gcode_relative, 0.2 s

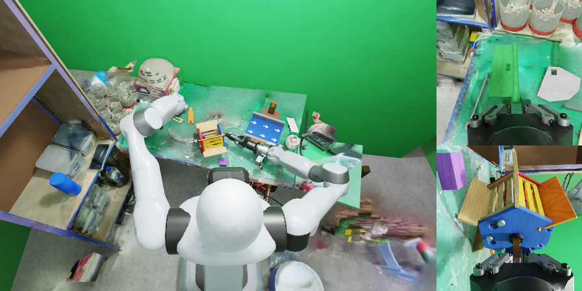R 564 -41 95, 47 88 0, 1 0 100, 12. L 625 368 74, 9 53 -84, 100 -8 5, 17. Camera -128 30 1247, 48 -2 -88, -2 -100 1

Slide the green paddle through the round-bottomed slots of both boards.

T1 G91 G1 X0.0 Y0.0 Z0.0 A0.0 B0.0 C0.0 S0.0
T2 G91 G1 X-4.1 Y-3.1 Z33.7 A-6.3 B1.3 C5.1 S2.5
